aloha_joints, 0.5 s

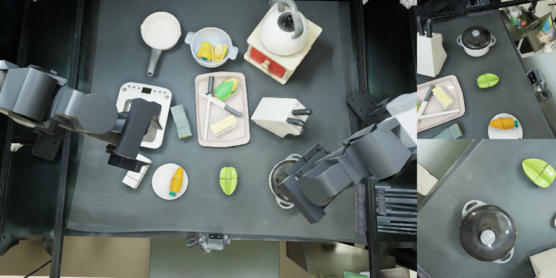R joints -2 90 84 -70 -2 -6, -155 -218 178, -16 20 -97, 78 63 0, 50. L joints 1 73 77 -46 -1 0, -103 144 260, -22 -71 -67, -95 30 0, 74. Camera -208 27 896, 18 0 -98, -1 -100 0
[0.017, 1.272, 1.352, -0.809, -0.010, -0.007, 1.00, -0.028, 1.574, 1.471, -1.214, -0.029, -0.107, 0.68]

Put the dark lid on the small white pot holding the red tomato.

done
